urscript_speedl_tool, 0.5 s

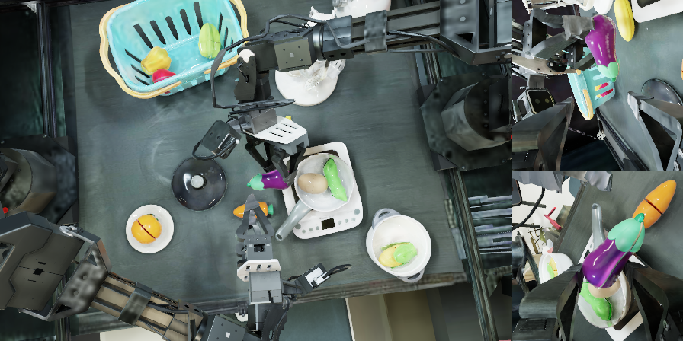R 44 587 72, 20 62 -76, -56 71 43, 40. L -8 560 14, -4 35 94, -7 93 -35, 55. Camera 712, 0 99 14, 100 0 0

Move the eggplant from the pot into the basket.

speedl(in_tool([0.016, 0.008, 0.000, 0.04, 0.02, 0.02]), a=5) # right
rq_move(112) # right
speedl(in_tool([0.000, 0.000, 0.000, 0.00, 0.00, 0.00]), a=5) # left
rq_move(35) # left
